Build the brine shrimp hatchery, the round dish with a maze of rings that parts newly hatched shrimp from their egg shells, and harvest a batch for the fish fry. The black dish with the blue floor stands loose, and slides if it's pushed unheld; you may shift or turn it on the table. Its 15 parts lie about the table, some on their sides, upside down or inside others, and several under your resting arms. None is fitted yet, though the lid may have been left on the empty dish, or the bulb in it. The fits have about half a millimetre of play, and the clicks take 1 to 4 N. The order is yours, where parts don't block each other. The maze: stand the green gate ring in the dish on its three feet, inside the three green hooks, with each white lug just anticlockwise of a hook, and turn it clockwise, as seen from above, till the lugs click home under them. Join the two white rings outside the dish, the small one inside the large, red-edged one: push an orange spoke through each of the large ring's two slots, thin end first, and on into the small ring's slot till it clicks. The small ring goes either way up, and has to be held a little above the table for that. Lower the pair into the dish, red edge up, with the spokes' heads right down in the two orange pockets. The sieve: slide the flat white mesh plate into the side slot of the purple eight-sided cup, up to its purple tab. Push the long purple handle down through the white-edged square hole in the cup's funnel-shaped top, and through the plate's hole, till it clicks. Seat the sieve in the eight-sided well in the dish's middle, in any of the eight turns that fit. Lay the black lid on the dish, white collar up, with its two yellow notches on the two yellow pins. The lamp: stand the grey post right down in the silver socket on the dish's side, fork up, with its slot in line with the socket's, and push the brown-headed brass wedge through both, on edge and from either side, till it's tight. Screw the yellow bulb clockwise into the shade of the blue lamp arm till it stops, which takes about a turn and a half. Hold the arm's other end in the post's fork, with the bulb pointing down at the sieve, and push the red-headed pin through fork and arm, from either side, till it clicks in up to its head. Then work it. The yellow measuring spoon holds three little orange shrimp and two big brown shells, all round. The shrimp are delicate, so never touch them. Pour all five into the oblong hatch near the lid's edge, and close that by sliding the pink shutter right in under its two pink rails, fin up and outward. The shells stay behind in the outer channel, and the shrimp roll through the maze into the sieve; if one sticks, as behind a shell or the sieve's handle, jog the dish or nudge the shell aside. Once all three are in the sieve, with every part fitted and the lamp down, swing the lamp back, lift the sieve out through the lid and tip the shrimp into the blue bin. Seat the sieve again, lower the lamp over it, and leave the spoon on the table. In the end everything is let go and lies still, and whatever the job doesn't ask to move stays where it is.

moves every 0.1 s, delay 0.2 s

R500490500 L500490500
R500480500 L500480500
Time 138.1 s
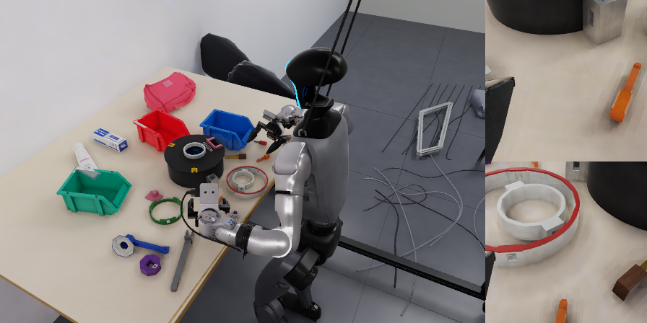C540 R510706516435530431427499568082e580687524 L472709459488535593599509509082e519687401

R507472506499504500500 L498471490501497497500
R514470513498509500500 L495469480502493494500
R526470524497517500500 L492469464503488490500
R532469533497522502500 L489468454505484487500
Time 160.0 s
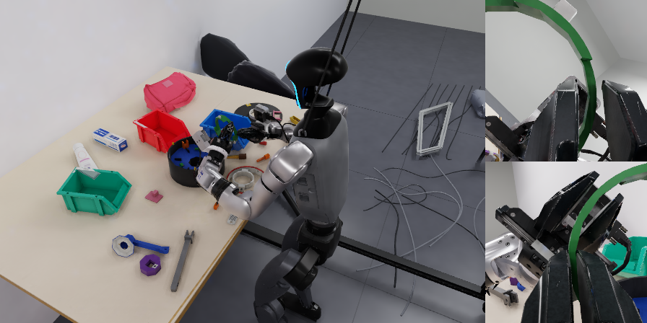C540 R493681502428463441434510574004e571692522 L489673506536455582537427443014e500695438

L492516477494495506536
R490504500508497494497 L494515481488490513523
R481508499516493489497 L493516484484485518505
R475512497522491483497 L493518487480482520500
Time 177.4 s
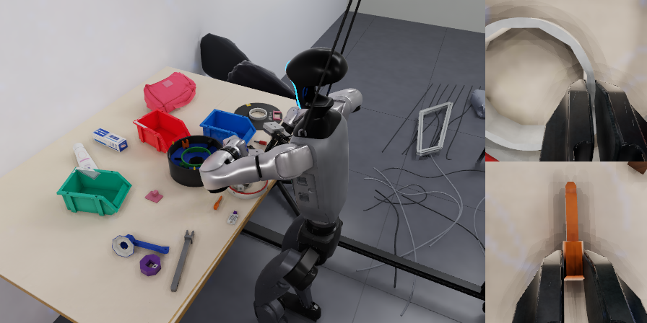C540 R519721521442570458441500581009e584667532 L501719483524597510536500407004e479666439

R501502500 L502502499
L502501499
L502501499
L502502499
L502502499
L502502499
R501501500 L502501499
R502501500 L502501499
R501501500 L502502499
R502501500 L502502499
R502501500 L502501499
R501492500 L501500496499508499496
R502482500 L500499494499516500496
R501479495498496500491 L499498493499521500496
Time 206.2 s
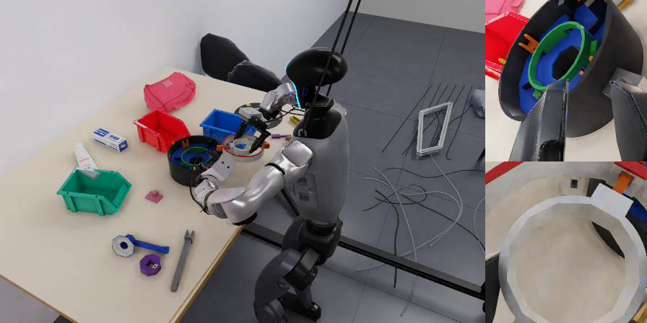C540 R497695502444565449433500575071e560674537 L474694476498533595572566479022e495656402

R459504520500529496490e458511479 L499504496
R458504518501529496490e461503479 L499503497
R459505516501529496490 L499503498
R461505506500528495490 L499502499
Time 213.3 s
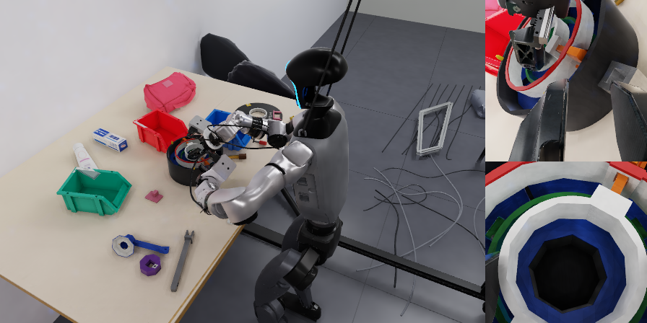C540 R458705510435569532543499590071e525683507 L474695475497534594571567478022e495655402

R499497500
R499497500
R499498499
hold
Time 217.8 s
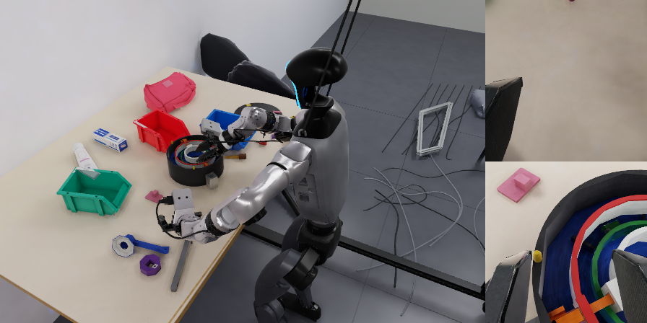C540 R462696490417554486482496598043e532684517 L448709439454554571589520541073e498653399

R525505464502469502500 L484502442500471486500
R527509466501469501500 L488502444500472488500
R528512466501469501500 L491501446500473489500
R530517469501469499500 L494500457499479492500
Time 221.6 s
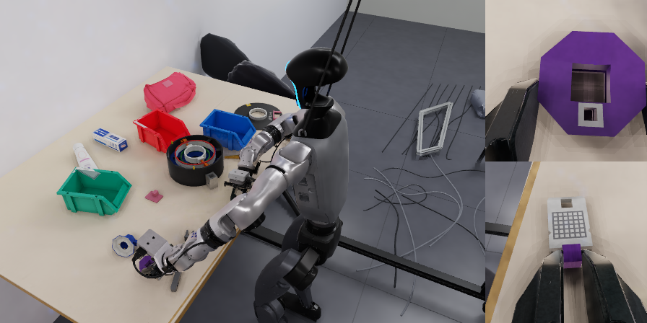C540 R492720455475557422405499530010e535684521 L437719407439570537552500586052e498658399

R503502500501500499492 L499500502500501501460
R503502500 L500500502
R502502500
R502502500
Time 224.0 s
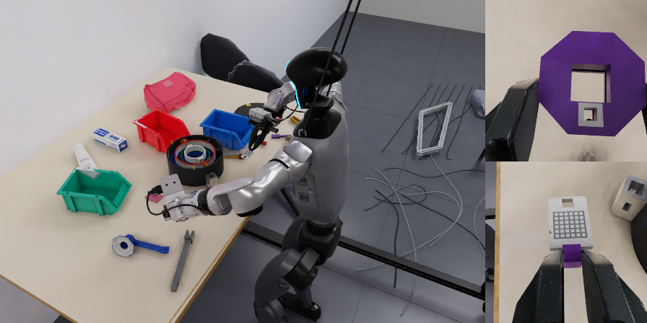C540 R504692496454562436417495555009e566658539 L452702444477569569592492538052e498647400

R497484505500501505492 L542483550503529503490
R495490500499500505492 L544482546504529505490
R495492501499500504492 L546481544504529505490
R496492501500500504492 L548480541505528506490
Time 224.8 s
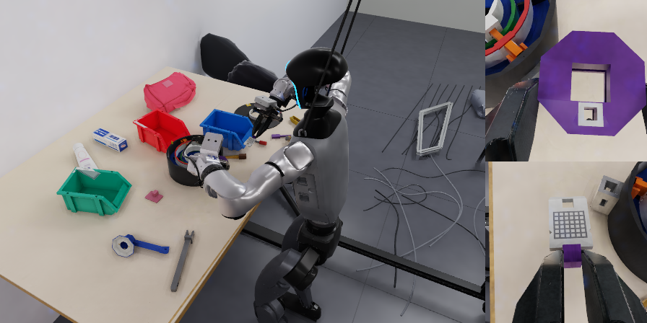C540 R507684501449561440419489558009e574651538 L483690478525561575595502468052e491654405

L527489516504514505490
L514494508502508503490
L508497504501504502490
L504498502
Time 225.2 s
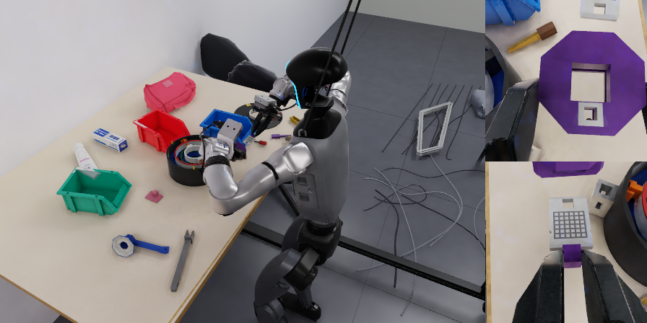C540 R506683502448561440420489559009e574651538 L494685485537559572585510448052e487657410

L504498502
L503498502
L503497502
L502498501
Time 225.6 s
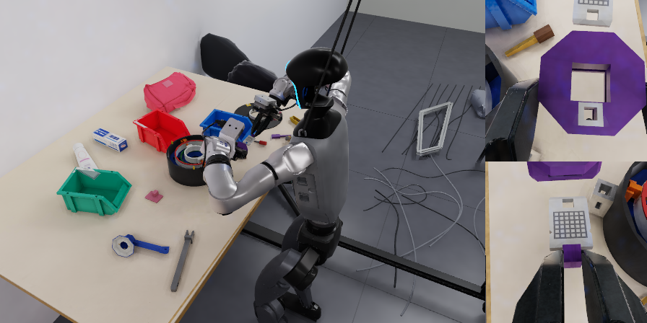C540 R506683502448561440420489559009e574651538 L495685486537559571584510447052e486657411

L501498501
hold
hold
hold
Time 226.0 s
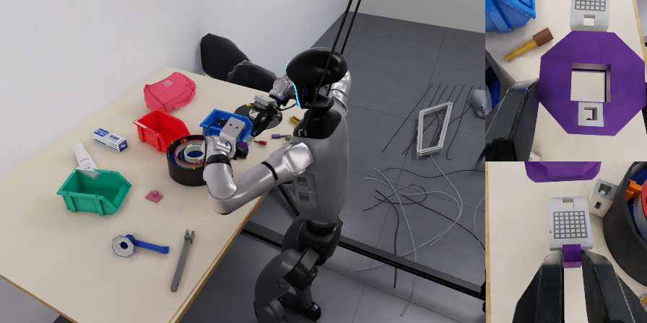C540 R506683502447561440420488559009e573651538 L496684486538559571584511447052e486658411

hold
R499501497
R497502494500499500492
R496503492
R497504492
R497504493
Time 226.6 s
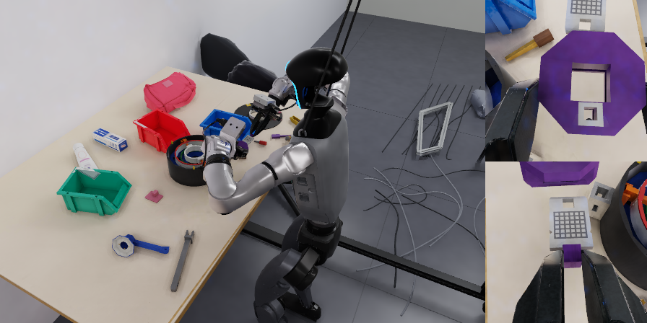C540 R505682501447560440420488559009e572652538 L496684486538559571584511447052e486658411

R497504493501499500492
R498504493
R499503494
R499502495
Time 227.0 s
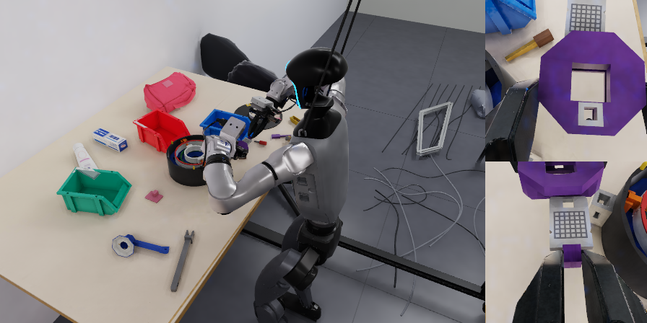C540 R503683499447560440420488558009e569654539 L496684486538559571584511447052e486658411

R499502495
R499503495
R499503494
R500502495
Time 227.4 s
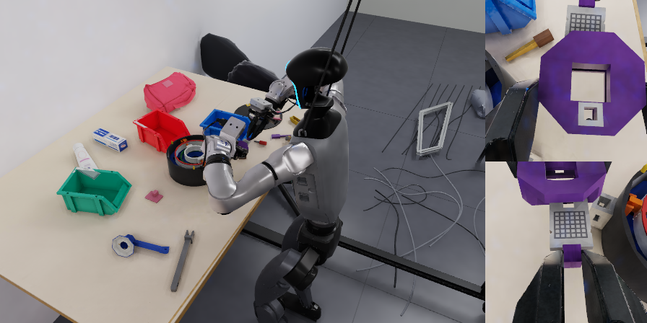C540 R502683498447561441420487558009e568655539 L496684486538559571584511447052e486658411

R501501496
R501501496 L502499501
R501501496 L502499501
R501501496 L502499501
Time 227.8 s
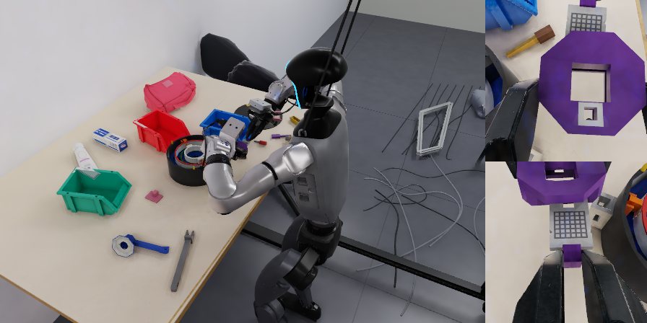C540 R502684498447561441420487559009e567656539 L495685486537560571584511447052e486658411

R501501496 L502499501
R502500496 L502499501
R501500497 L502499501
R501500497 L502499501
R501500497 L502499501
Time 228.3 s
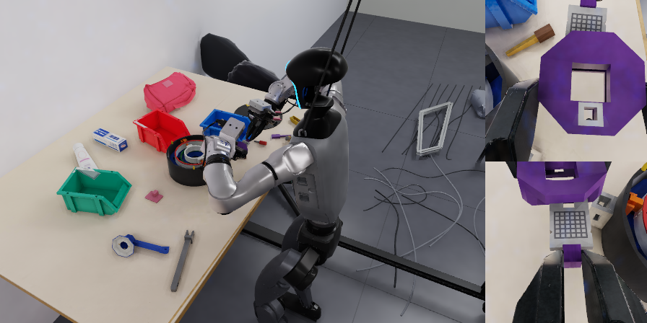C540 R502684498447561442420487559009e567656540 L495685486537560571584511447052e486658411

R501499497 L502499501
R501499497 L502499501
R501499497 L502499501
R501499497 L502499501
R501499497 L502499501
R501499497 L502499500
R501499497 L502499500
R502499498 L502498501
R503499498 L501498501
R504499498
R503500497
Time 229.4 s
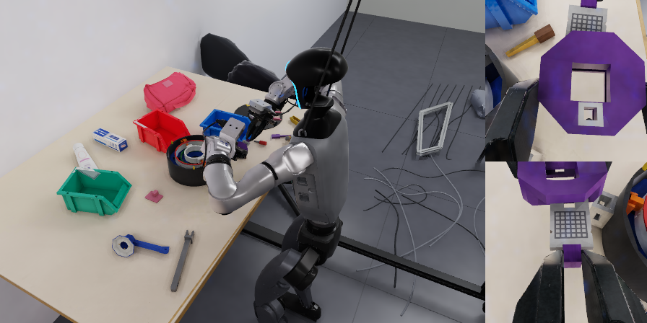C540 R502684498447561442420487559009e567655539 L495685486537560571584511447052e486658411

R503500497
R503500496
R503500496
R502500496
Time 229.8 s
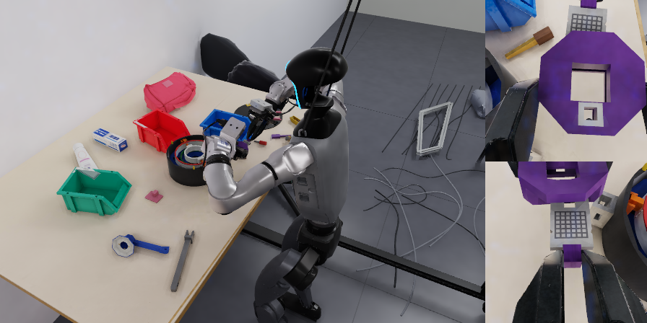C540 R503684498447561442420486559009e568655539 L496685486537560571584511447052e486658411

R500500496
R498501496
R498500496
R499500497
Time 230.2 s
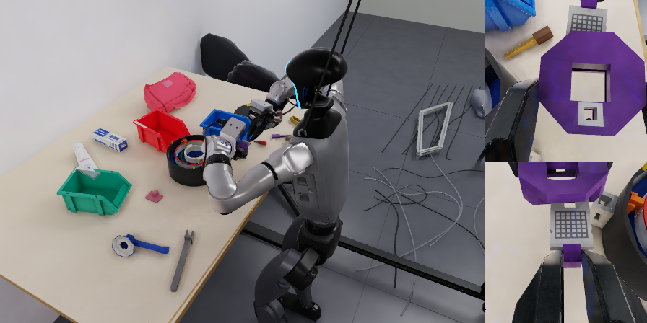C540 R503684497446561442420486559009e568655539 L496685486537560571584511447052e486658411

R500500497
R500499497
R500499497 L501499501
R500499497
R500499497 L501499501
R500499497 L502499501
R500499497 L502499501
R500499497 L502499501
R500499497 L502499501
R500499497
R500499497 L502499501
R501499500
R503499502 L502499501
R503499502
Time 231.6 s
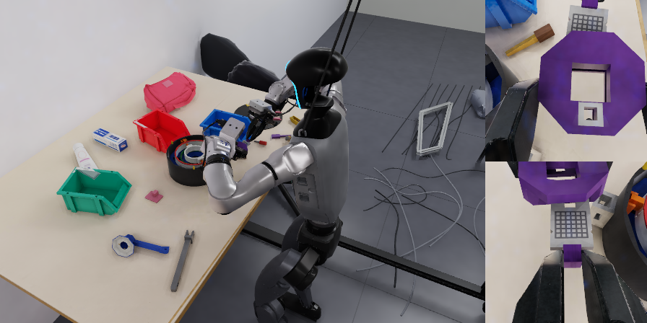C540 R502684497447562442420487559009e567655539 L495685486537560571584511447052e486658411

R503499503
R502499504
R501499503
R500499502 L498501499
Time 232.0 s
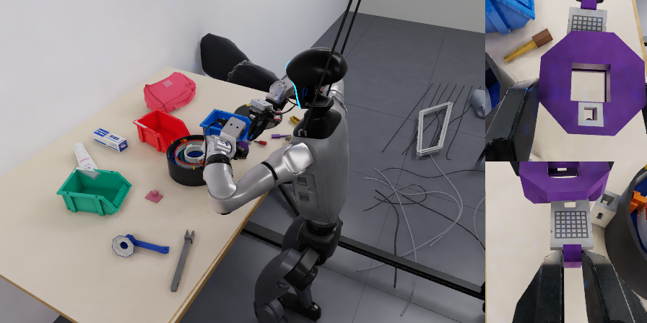C540 R503684498448561440420488558009e568655539 L496684486538559571583511446052e486658411

L497502499
L497502499
L498502499
L498502499
L498502499
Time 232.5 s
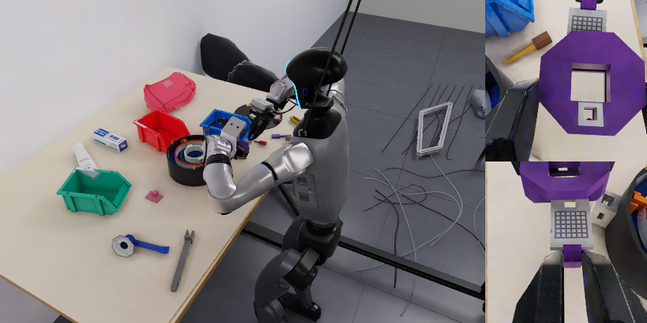C540 R504684498448561440419488558009e569654539 L496684487538559571583512446052e486658411

R499500502 L498502498
R499501503 L498502498
R500501502 L499502498
L499502498
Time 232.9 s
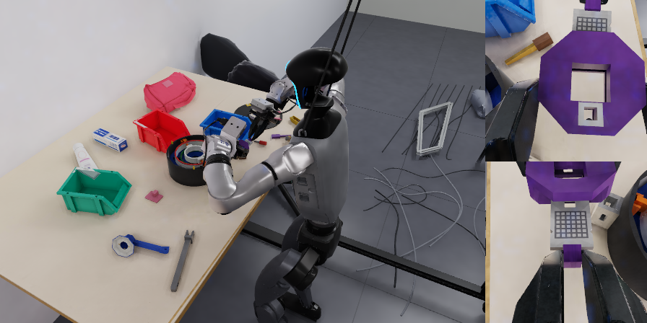C540 R504684498449560439419488557009e569654539 L496684487538558572583512446052e486658411

L500501499
L500501499
hold
hold
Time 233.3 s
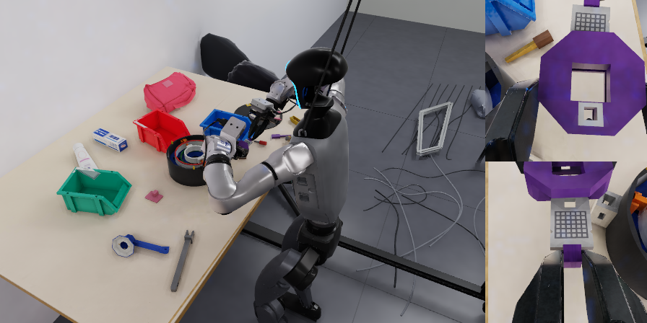C540 R504684498448561440419488557009e569654539 L496684486538559571584511446052e486658411

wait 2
R501500498500503500492
R502500497500506500492
R503500495499504499492
R502500495
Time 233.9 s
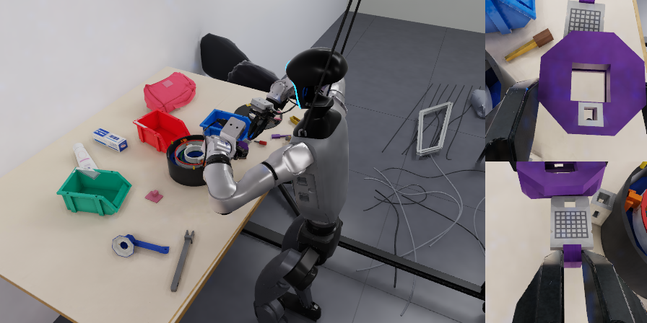C540 R503684499446561442421486560009e569654539 L496684486538559571584511447052e486658411

R502500496
R502500495
R500500495500498500492
R497500497500496499492
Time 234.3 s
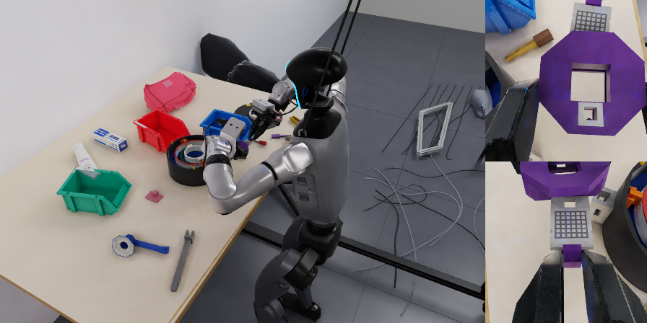C540 R504684498444561444423487562009e570654539 L496684486538559571584511447052e486658411

R495500497500493499492
R494501498500492498492
R495501498500494499492
R497501499
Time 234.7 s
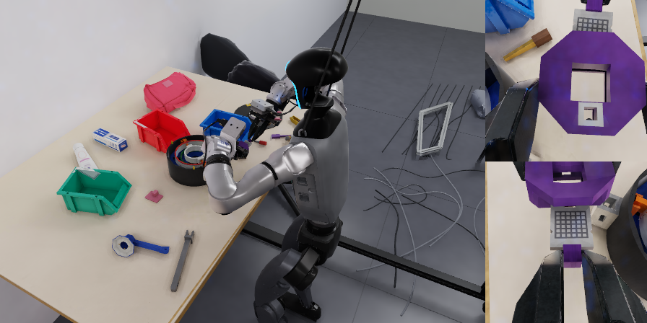C540 R503684496448561441419488558009e568655539 L496684486538559571584511446052e486658411

hold
hold
hold
R498500497
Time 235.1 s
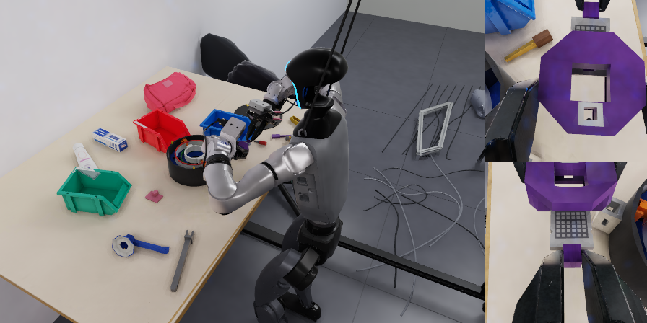C540 R502684496451562439417488555009e565656540 L496684486538559571584511446052e486658411

R496501494
R495501492
R495502491
R495501491
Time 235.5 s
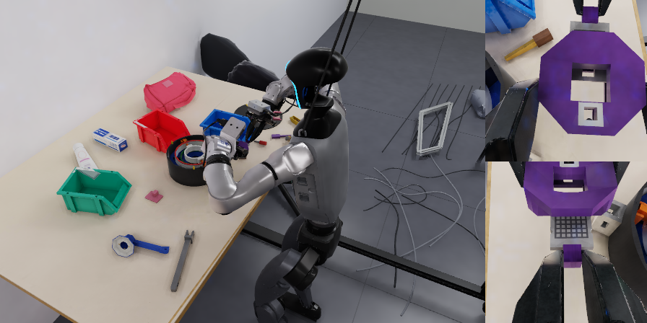C540 R502684495451562439417488554009e564657540 L496684486538559571584511446052e486658411

R496501491
R498501493
R498501494
R496501493
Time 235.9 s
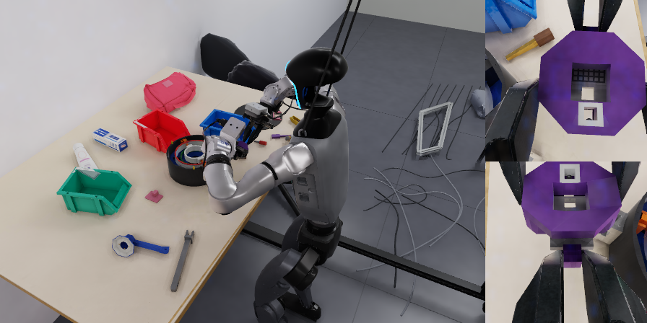C540 R499685493451562439417488554009e560658540 L496684486537559572584511447052e486658411

R496501493
R497501493
R498500494
R499499495 L501498501
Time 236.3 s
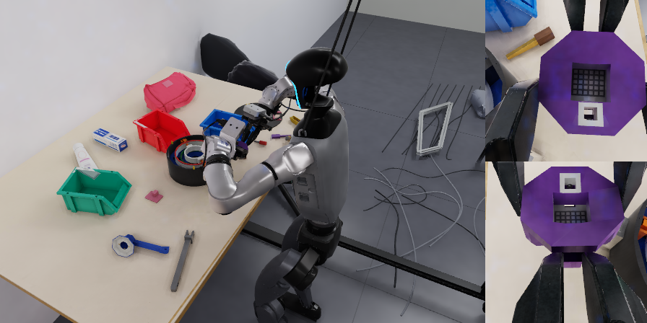C540 R498685491451562439417487554009e557659540 L495685486537559571584511447052e486658411

R500498496 L502498502
R500498496 L502498502
R500498496 L502498502
R500498496 L502498501
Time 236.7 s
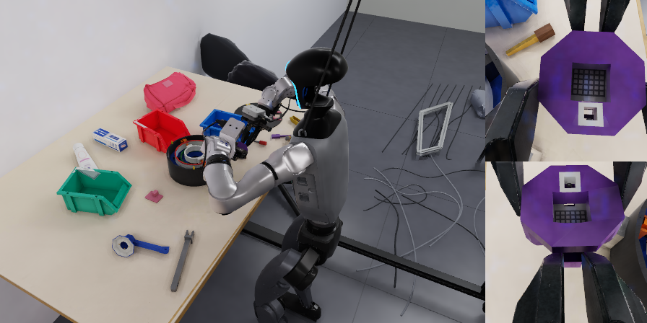C540 R498686491451563440417488555009e556660540 L495685486536560571584511447052e486658411

R500498496 L502498501
R500498496 L502498502
R500498496 L502498502
R500498496 L502498501
R500498496 L502498501
R500498496 L502498501
R500498496 L502498501
R501498498 L502498501
R503497501 L502498501
R503497501499499501514 L502498501
R502498501499500501505
R502499503
R504500506 L498502499
R505501507 L497502499
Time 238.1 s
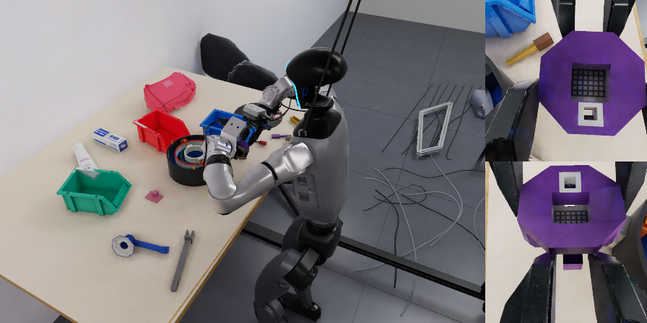C540 R499685491451562439417489555016e558659540 L496684487538558572583513446052e486658411

R504501507 L497502499
R502500504 L498501499
R501500503
R500499501501500500492
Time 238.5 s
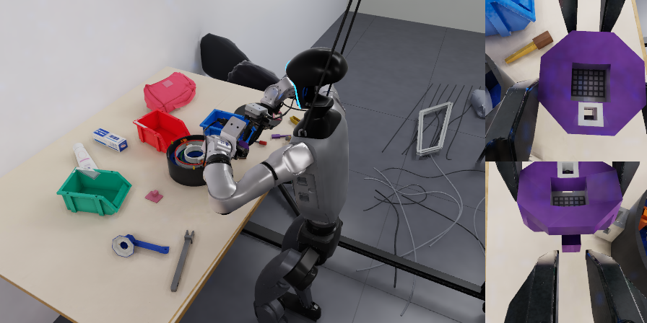C540 R500686493450561439418489555014e561659540 L496684486538559572583512446052e486658411

R500500501501500500492
R500500499
R499500496
R498501495
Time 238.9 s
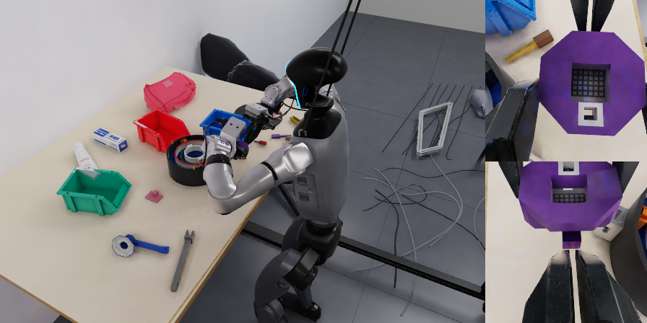C540 R500686493450562439417488555003e561659540 L496684486538559572584512446052e486658411

R498501495
R499501495
R499501494
R499501496
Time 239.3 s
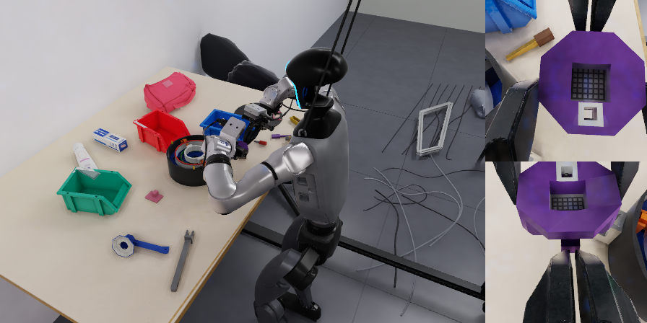C540 R499686493450562439418487555003e560659540 L496684486537559571584512447052e486658411

R500501497
R501500497 L502499501
R501500497 L502499501
R501500497 L502499501
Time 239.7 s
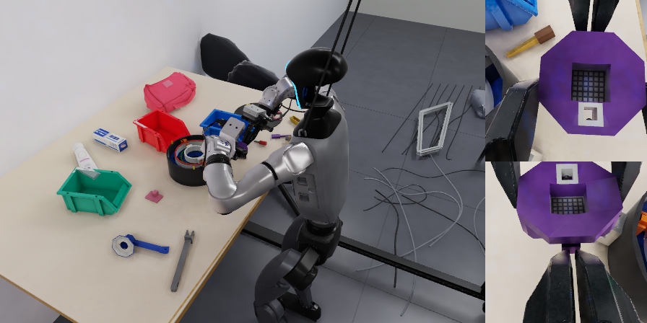C540 R498686492450562440418488555003e558660540 L495685486537560571584511447052e486658411

R501500497 L502499501
R501500498 L502499501
R501500498
R501499498
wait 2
R506495507
R511492514
R512499525502504495540 L483510496498489498490
R509507533505508490540 L463523488493476496490
